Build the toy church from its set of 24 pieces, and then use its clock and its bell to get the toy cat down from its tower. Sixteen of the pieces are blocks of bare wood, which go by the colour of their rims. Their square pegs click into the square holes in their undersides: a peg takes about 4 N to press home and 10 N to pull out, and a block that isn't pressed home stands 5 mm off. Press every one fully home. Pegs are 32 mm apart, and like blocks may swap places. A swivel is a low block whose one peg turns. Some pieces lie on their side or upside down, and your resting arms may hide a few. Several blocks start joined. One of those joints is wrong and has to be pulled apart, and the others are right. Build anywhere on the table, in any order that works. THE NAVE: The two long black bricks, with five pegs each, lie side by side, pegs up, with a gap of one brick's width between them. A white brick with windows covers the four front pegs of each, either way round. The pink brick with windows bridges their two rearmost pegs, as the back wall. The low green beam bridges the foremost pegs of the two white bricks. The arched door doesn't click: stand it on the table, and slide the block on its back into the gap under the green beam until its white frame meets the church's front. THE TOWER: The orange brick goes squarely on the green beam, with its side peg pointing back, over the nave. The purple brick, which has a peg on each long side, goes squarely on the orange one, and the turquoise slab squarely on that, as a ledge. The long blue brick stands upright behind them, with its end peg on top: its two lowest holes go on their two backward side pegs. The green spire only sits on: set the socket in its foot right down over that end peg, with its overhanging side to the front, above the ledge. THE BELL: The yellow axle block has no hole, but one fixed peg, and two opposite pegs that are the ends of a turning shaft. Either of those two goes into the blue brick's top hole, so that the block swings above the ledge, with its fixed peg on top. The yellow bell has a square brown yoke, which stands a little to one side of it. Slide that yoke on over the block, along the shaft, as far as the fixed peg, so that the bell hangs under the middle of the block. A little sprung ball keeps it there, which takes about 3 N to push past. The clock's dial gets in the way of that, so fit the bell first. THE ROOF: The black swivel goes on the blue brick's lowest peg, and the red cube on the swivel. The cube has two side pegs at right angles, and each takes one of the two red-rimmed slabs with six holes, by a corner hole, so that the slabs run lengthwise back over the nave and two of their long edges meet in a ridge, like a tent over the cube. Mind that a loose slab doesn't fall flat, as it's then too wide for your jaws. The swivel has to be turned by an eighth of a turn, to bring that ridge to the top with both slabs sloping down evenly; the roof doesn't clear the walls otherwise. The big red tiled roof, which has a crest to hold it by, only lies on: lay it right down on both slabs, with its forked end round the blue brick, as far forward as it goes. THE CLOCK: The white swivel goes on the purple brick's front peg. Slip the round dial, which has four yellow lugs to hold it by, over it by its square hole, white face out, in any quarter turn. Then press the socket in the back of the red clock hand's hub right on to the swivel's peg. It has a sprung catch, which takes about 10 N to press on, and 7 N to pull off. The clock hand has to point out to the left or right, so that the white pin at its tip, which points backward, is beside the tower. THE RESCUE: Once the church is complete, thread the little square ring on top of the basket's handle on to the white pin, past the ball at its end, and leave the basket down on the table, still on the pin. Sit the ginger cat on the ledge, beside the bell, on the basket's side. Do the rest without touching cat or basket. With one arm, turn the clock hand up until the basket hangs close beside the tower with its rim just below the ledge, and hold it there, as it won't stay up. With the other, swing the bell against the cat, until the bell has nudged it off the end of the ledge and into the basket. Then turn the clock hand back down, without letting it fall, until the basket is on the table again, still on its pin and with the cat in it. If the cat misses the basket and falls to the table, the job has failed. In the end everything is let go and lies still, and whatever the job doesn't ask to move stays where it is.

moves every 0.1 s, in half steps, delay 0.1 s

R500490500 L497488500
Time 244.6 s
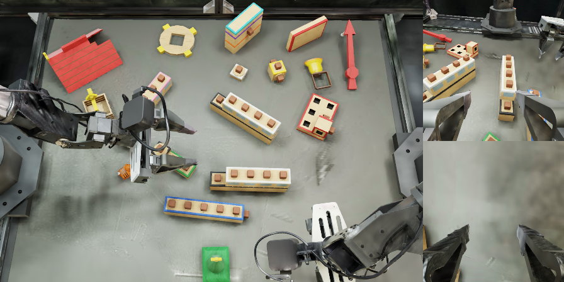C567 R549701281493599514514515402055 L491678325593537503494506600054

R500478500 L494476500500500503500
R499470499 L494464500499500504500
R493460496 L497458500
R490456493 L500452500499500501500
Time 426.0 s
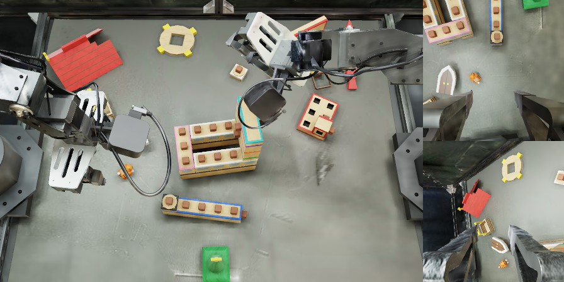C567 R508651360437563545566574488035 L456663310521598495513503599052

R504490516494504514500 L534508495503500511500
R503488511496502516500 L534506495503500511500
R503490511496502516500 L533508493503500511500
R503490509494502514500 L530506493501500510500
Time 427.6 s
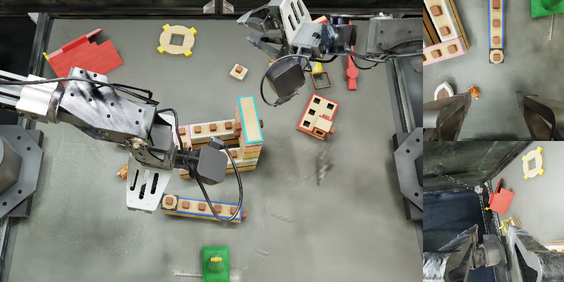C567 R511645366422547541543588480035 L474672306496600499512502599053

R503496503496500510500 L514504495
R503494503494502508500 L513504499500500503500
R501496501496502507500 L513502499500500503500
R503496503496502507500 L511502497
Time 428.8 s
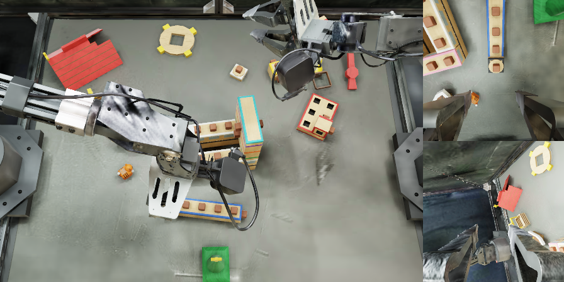C567 R513643367418541540535591478035 L479677305489599500512501599053

R501498501494502506500 L510500499501500501500
R500500500496500504500 L508498500
L504496499
L503492500
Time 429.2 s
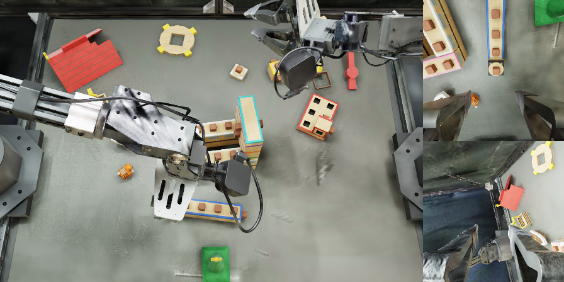C567 R513642367417540539533592477035 L480678305487599501512501599053

L501492499
L503492500
L501492499
L501494499
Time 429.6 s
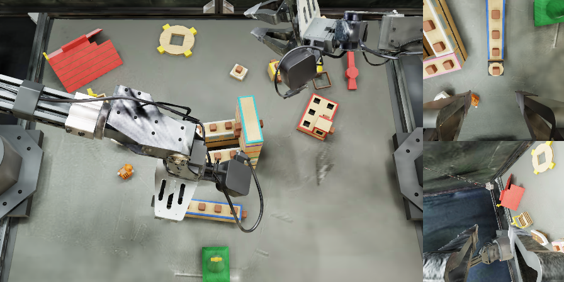C567 R513642367417539539532592476035 L480678305487599501512501599053

L500496500
L500496500
L501496499
hold
L501496501
L500496500
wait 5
R506494500497500506500 L506510500501500504500
R510492502496500510500 L514518497501500507500
R513484502497498514500 L516532496503500511500
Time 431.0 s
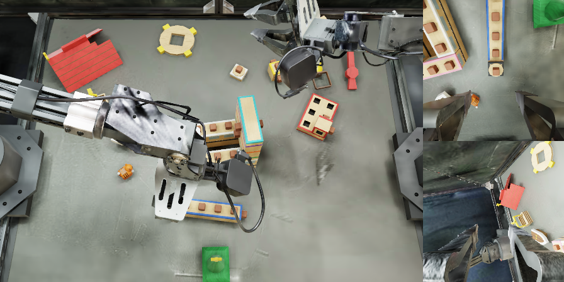C567 R514642367416539539531592475035 L481677305488599501513501599053

R513482502497498514500 L517538495503500514500
R513482502496498516500 L517540495503500514500
R514482500496498516500 L516538493501500513500
R510488502498500510500 L510530496501500510500
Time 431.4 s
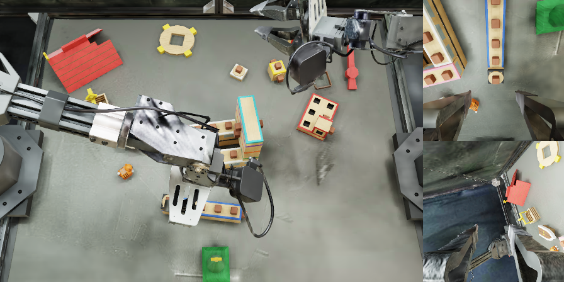C567 R516641368413533537524593472035 L484681304482598502512500599053

R513484499496498513500 L504532496503500509500
R517484495494496517500 L504536496503500509500
R523480495494496520500 L503542497501500510500
R526478495494496520500 L503544497501500510500
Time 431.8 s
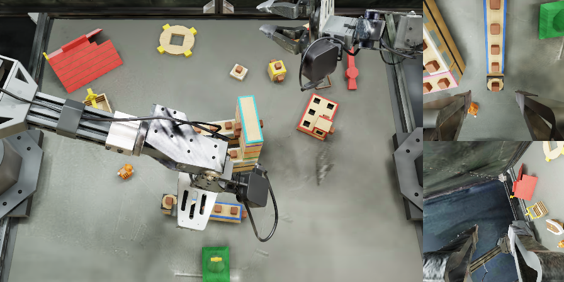C567 R518639367410527534516594469035 L486686304478598503512500599053

R514482495497496514500 L501532499501500507500
R518486493494496514500 L497530500
R523484489494494517500 L494534500
R527482488493494521500 L492540500
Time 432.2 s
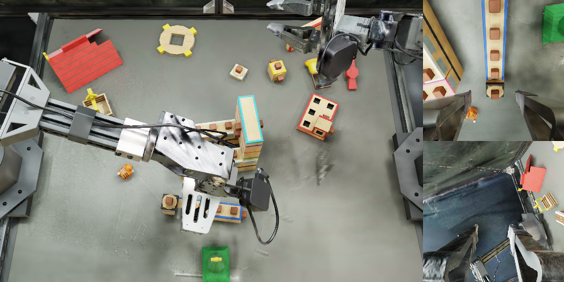C567 R521636366407519531508593465035 L487689303477597503512499599053

R524484488493494518500 L487542501
R524486485493494518500 L484538501500500506500
R526484483493492518500 L486534500
R526486481491492517500 L486532500500500506500
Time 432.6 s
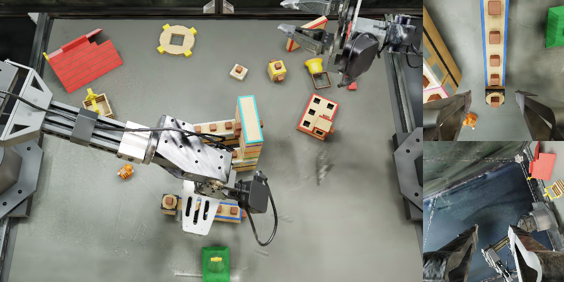C567 R526633364404510527498592460035 L486693303478597503512499599053

R527486482491492517500 L487530501500500506500
R519492485496494513500 L484528501501500507500
R520494486494494511500 L487522501501500507500
R520494480493492513500 L487520501501500507500
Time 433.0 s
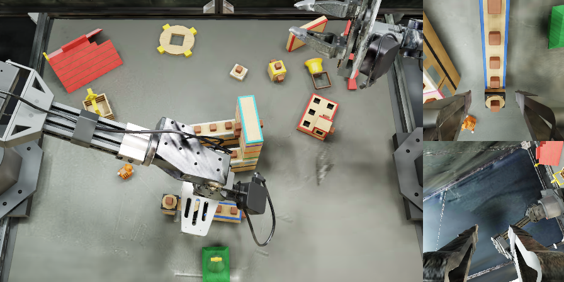C567 R530631361403502522491589456035 L486695303477597503512499599053

R524492479491492514500 L489516500
R524494479491492514500 L489516500
R523496480493492513500 L489516500500500506500
R523494480494492511500 L492512500
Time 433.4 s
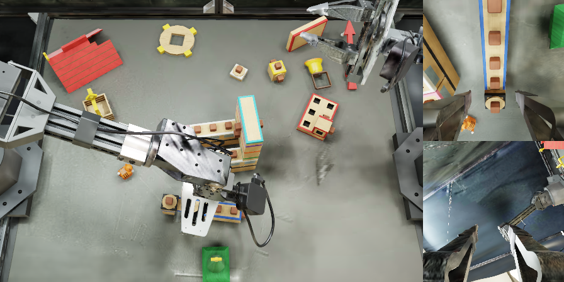C567 R534630357402494518486586451035 L485696303476597504512499599053

R523496478494490511500 L496506501
R521500476493490510500 L497504500
R521498476491490511500
R521500476491492511500
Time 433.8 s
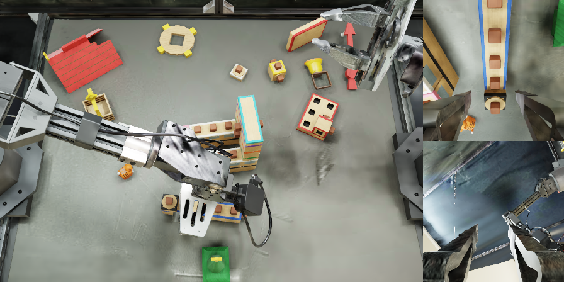C567 R538628353402487512483583447035 L485697304475597504512499599053

R517502483494494508500
R516506482490492507500
R517508480489490508500
R519512476487488507500
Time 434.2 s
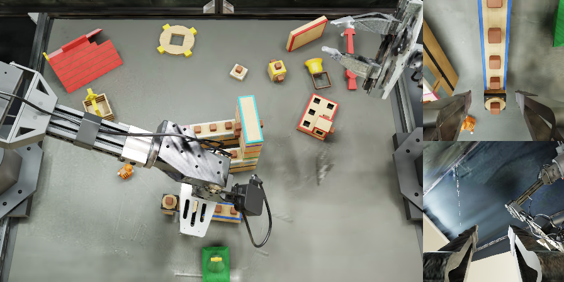C567 R542628349402482508481579442035 L485698304475597504512499599053

R519510476487488507500
R514510480490490507500
R510520485487490504500
R506528489483490500500
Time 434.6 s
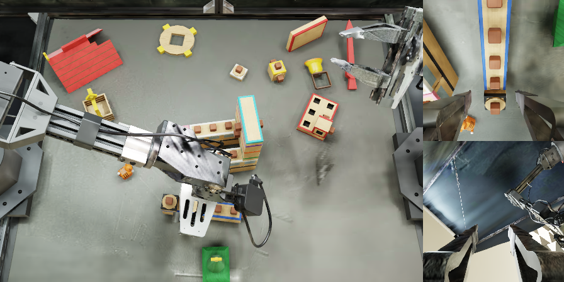C567 R545629345403477502481574436035 L485698304475597504512499599053

R504536490479488498500
R503538489479488498500
R499538496482490496500
R493538501483492494500
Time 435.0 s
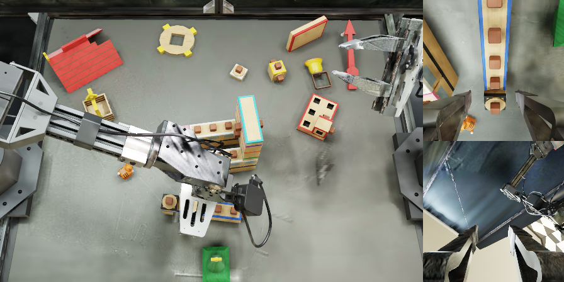C567 R546634342403477497486567427035 L485698304475597504512499599053

R490540504485494493500
R490540504485494493500
R490542504485494493500
R493532501489496494500
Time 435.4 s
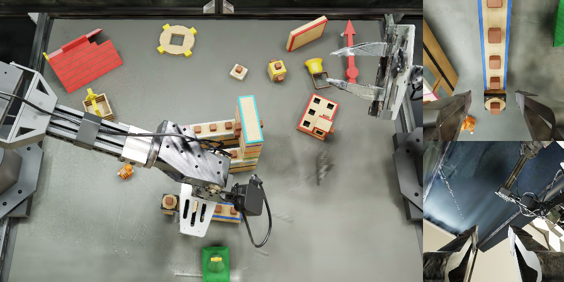C567 R544639343402480495492560420035 L484698304475597504512499599054

R494532503489496494500
R493536501487496493500
R491540503486496491500
R493540501487496493500
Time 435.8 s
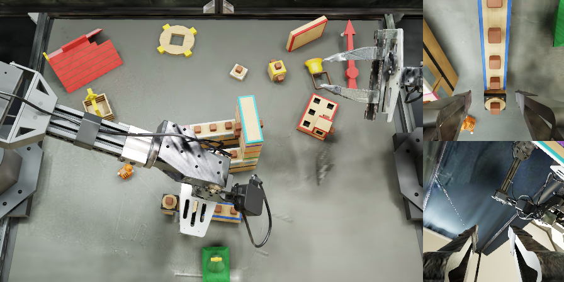C567 R543644343402482494496554416035 L484698304475597504512499599054

R493540501487496493500
R493536499487496493500
R493536499489496491500
R494538497487494493500
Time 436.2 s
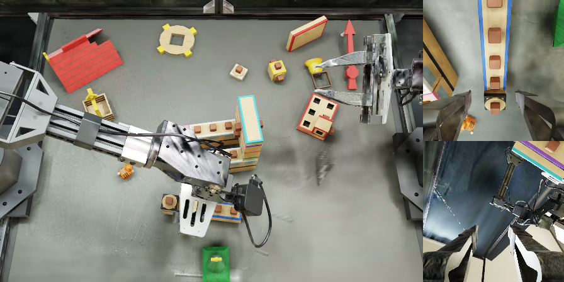C567 R541650344401486493499547412035 L484698304475597504512499599054

R494538494487494493500
R494536494487496493500
R496538496487496493500
R496532493489496494500
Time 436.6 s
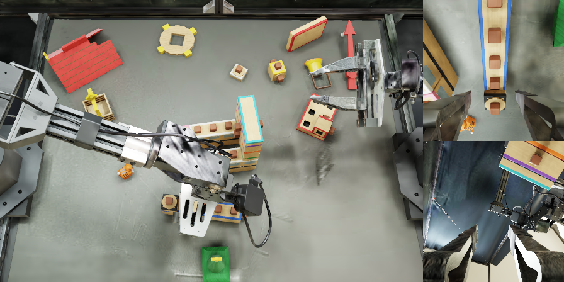C567 R540656344401489492503539408035 L484698304475597504512499599054

R497532491489494494500
R497534489489494494500
R497536489487494493500
R497536489486494494500
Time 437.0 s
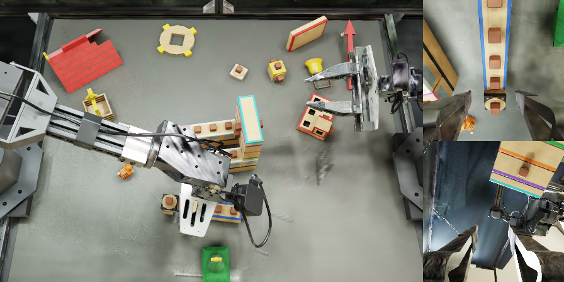C567 R540662344401492491507531405035 L484698304475597504512499599054

R497536489486494494500
R497528489490494496500
R499528487490494496500
R499530484489494494500
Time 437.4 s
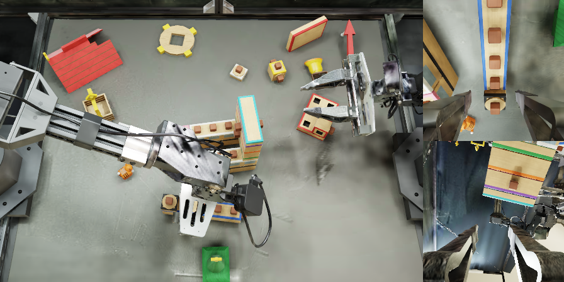C567 R540668344401495490509521403035 L484698304475597504512499599054

R500532486489494494500
R500532486489494494500
R499532484487494496500
R499522487493496499500
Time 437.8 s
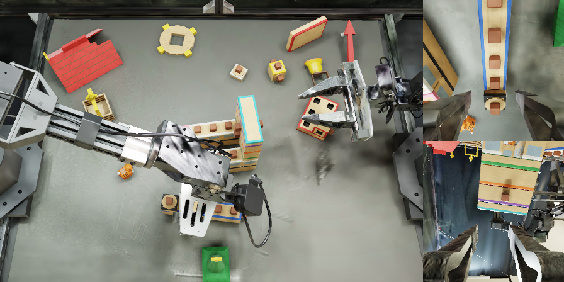C567 R540674343401497488511512401035 L484698304475597504512499599054

R496522487494496497500
R493524484492496497500
R490528481490496496500
R490528481490494496500
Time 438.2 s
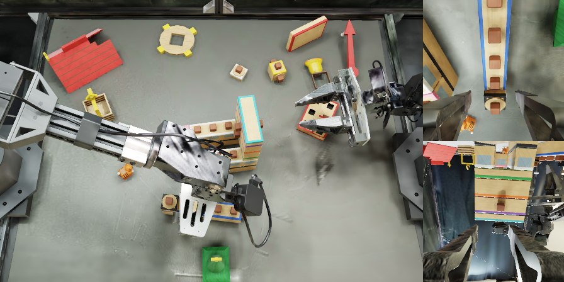C567 R539678341401499487512505401035 L484698304475597504512499599054

R483520483496496499500
R478514486
R475510486
R476506487501496501500
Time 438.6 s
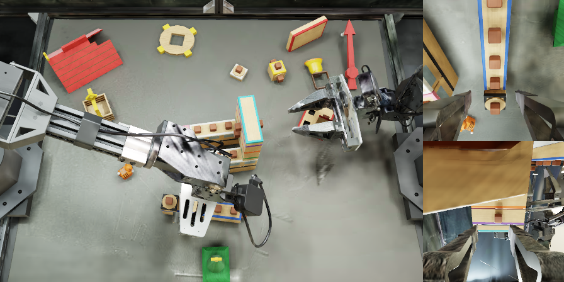C567 R536682340401500487513500401035 L484698304475597504512499599054

R479506487
R480504488
R482504490
R483502488
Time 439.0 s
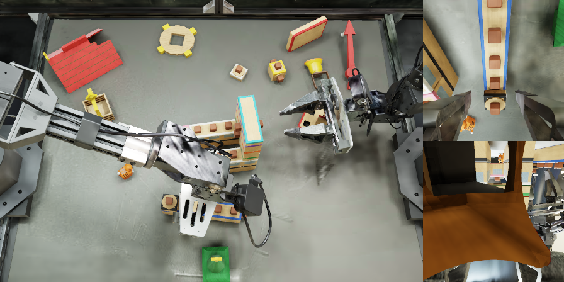C567 R532683339401500487513500401035 L484698304475597504512499599054

R485502490
R486502489
R486504489
R489504489
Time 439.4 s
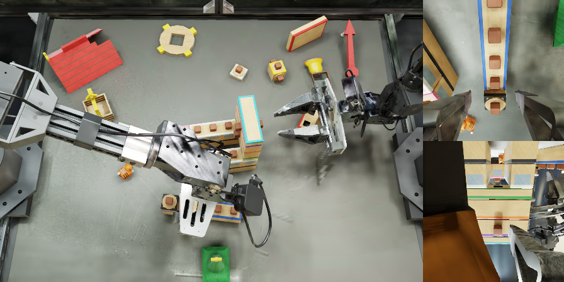C567 R529684339401499487513500401035 L484698304475597504512499599054

R489502489
R489502489
R493502490
R492500491
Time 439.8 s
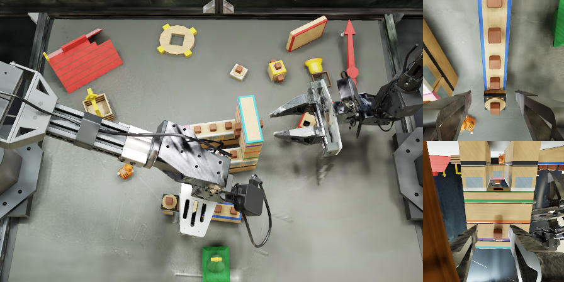C567 R528684339401499487513500401035 L484698304475597504512499599054

R492498491
R489500489
R489500489
R489500489
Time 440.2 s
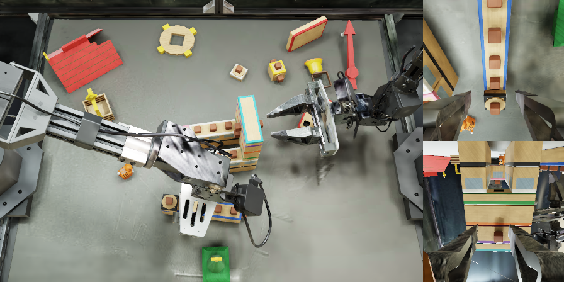C567 R526685338401499487513500401035 L484698304475597504512499599054

R489498489
R490498490
R493498490
R497498491
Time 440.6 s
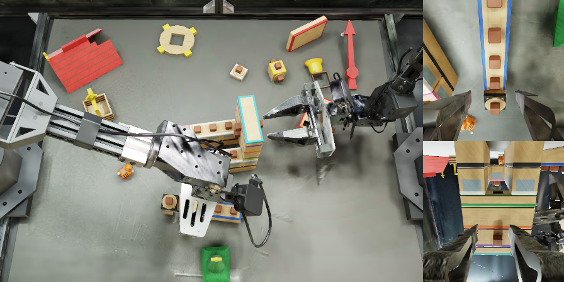C567 R524685338401499487513500401035 L484698304475597504512499599054

R499498490
R500500492
R499498490
R499496493
R500498494
